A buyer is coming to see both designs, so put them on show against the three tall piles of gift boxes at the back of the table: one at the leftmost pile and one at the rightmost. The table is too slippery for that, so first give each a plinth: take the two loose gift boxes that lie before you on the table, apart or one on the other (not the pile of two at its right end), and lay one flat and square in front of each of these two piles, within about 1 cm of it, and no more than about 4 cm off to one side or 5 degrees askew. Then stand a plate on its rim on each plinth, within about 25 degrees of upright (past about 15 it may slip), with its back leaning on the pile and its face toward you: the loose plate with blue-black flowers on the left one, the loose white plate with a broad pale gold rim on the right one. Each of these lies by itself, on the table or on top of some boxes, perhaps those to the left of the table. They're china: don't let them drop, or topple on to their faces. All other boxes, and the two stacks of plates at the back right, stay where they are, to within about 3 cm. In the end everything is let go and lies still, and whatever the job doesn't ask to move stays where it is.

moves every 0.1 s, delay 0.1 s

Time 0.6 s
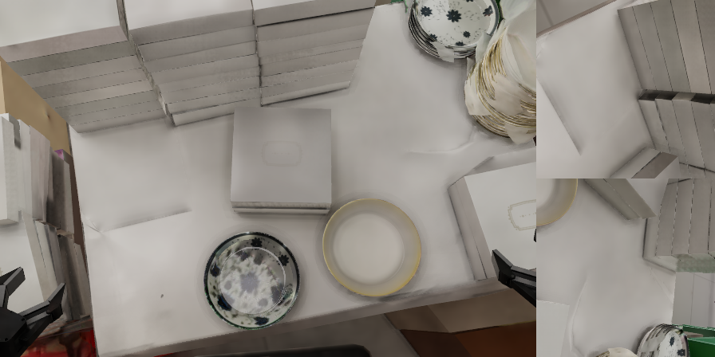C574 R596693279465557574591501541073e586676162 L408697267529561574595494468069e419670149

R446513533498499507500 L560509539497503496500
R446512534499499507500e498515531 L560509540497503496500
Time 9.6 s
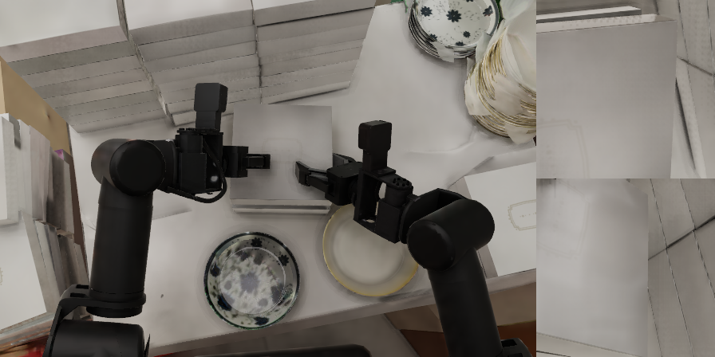C574 R520723323448563557585541532076e577687217 L489723325541587528591463483071e443674241

R488494497501498503500 L512494497500502496500
R488494497501497503500 L512495497500502497500
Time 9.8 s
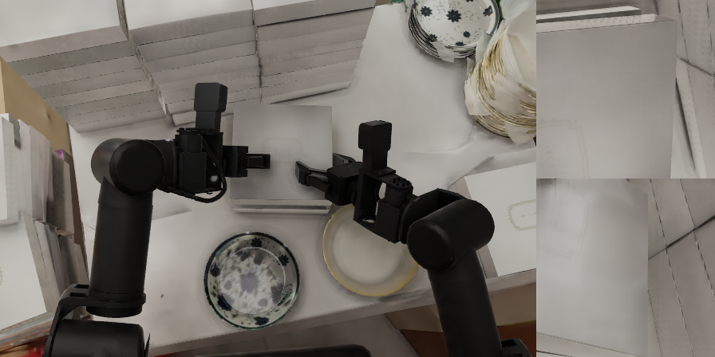C574 R520723323448563558585541532076e577687217 L489723325541587529591463483071e443674241

R488495496500497503500 L512495497500502497500
R488495497500498503500 L512495497500502497500
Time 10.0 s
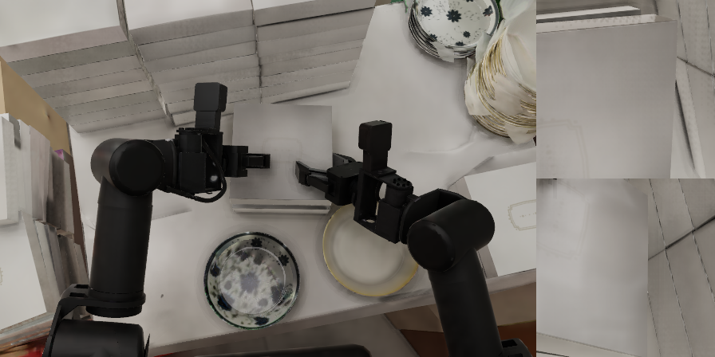C574 R520722323447563557585542532076e577687217 L489723325541587529591463483071e442674241

R488495497500498503500 L512495496500502497500
R488495497500498503500 L512495496500502497500
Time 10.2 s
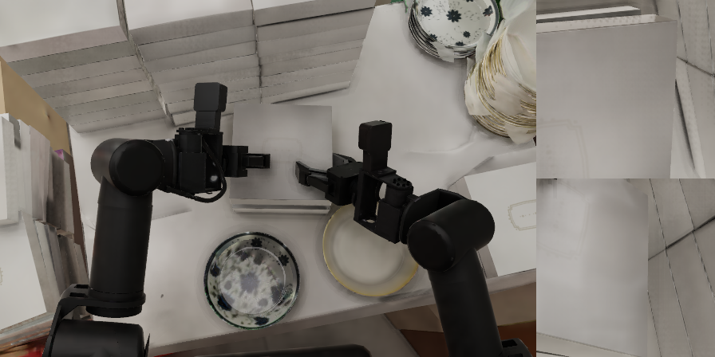C574 R520722323447563557585542532076e577687217 L489723325541587529591463483071e442674241

R488495497500498503500 L512495497500502497500
R488495497500498503500 L512495497500502496500
